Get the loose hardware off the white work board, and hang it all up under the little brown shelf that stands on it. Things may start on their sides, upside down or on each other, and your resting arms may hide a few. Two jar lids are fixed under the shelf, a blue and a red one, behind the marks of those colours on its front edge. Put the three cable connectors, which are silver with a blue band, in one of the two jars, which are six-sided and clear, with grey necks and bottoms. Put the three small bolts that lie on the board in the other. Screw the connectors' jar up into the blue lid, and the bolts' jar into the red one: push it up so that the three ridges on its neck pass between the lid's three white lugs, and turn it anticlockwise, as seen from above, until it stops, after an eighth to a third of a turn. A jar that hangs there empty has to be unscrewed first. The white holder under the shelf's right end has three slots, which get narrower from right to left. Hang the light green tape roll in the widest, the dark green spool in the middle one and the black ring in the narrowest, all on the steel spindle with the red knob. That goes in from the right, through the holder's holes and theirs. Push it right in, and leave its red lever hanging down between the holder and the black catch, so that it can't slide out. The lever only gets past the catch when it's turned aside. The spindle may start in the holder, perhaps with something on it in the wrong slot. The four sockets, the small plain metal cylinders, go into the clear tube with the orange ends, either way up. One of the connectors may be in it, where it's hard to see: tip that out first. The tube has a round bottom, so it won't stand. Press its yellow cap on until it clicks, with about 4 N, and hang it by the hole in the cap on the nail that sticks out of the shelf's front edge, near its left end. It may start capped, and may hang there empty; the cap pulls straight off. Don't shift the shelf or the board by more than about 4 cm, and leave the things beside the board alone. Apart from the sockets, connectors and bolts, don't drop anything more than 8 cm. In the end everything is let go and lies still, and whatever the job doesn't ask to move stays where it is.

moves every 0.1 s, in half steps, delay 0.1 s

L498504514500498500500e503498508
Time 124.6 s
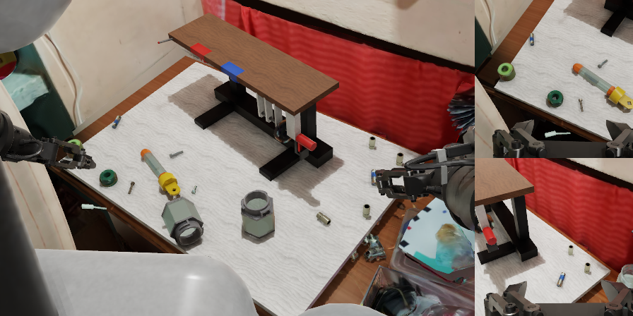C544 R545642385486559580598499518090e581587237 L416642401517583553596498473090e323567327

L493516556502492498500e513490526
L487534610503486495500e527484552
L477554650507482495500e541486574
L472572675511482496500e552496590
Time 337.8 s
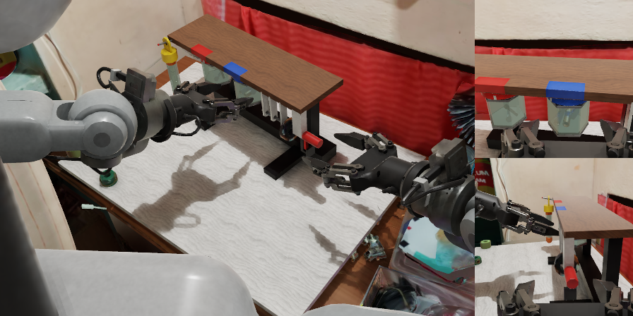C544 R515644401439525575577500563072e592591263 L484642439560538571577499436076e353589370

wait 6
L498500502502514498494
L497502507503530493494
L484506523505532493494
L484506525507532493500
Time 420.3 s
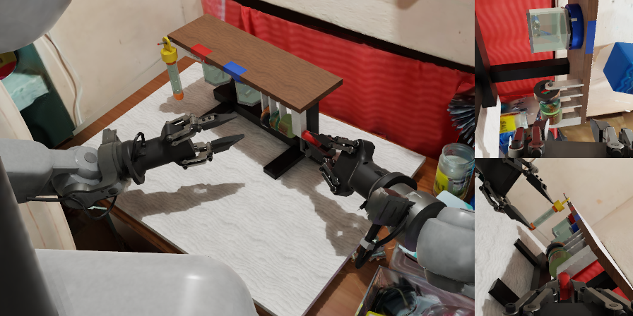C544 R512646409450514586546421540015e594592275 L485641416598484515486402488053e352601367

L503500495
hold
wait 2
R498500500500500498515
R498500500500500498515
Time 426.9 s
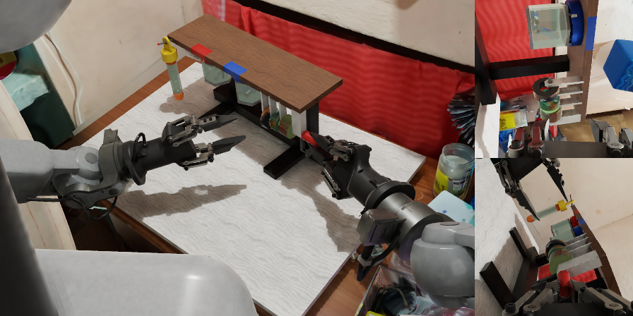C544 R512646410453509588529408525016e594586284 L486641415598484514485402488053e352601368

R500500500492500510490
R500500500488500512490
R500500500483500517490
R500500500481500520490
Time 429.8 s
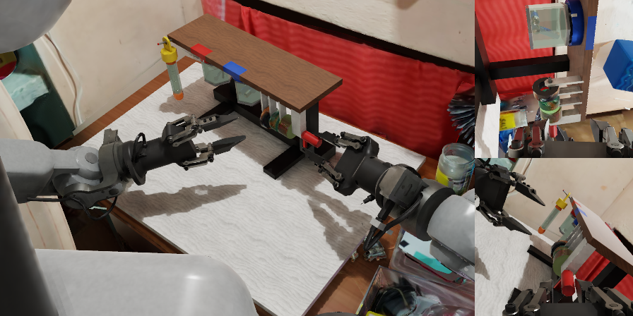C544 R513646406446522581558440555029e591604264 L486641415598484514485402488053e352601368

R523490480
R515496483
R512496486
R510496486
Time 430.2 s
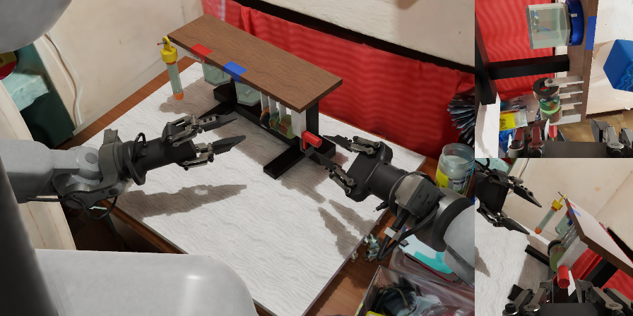C544 R516645403447521582559440554029e587611255 L486641415598484514485402488053e352601368

R508496488
R508496488
R508496488
R507498493
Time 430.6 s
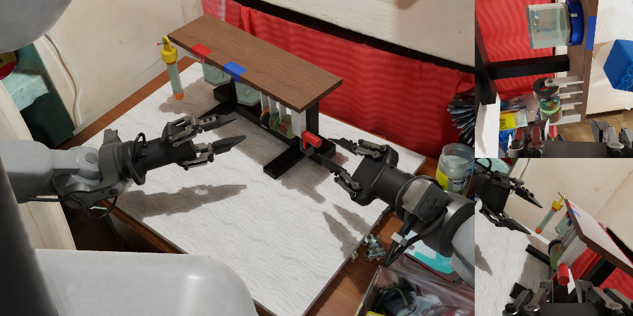C544 R518645400447520582560440553029e585613251 L486641415598484514485402488053e352601368

R504498497
hold
hold
hold
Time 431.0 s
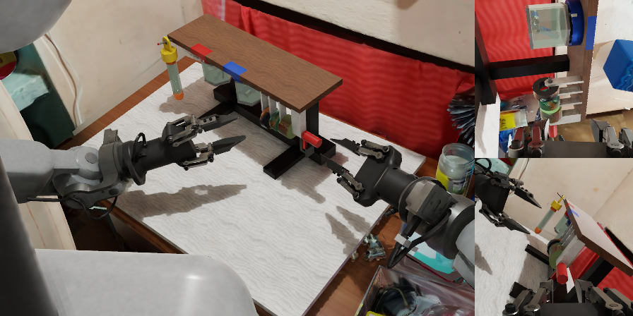C544 R518644400447520582560440553029e584613250 L486641415598484514485402488053e352601368

hold
hold
hold
hold
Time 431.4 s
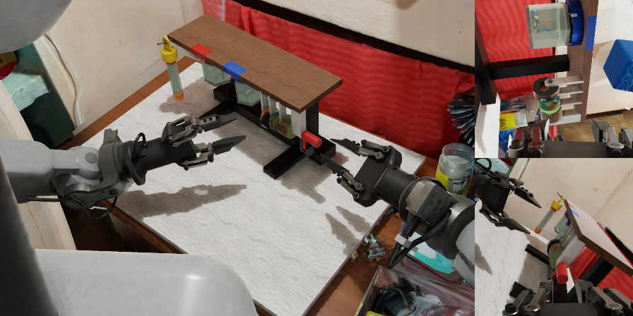C544 R518644400447520582560440553029e584613250 L486641415598484514485402488053e352601368

hold
hold
hold
hold
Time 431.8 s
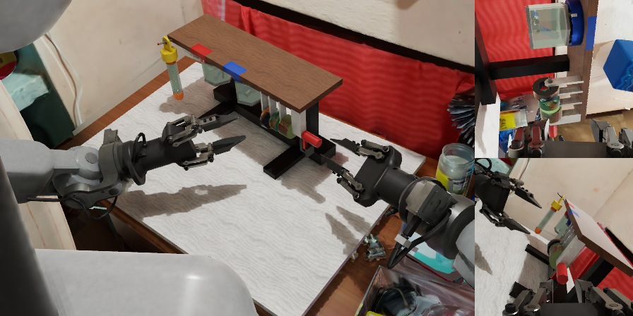C544 R518644400447520582560440553029e584613250 L486641415598484514485402488053e352601368

hold
hold
hold
hold
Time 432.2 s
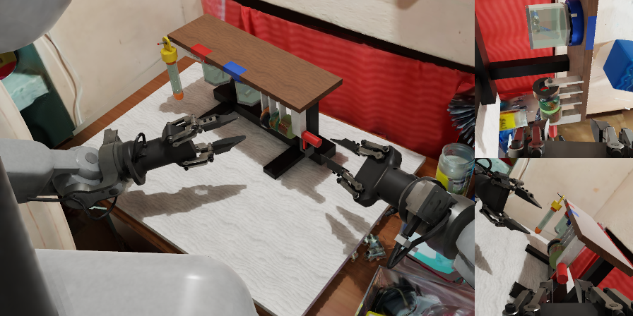C544 R518644400447520582560440553029e584613250 L486641415598484514485402488053e352601368

done
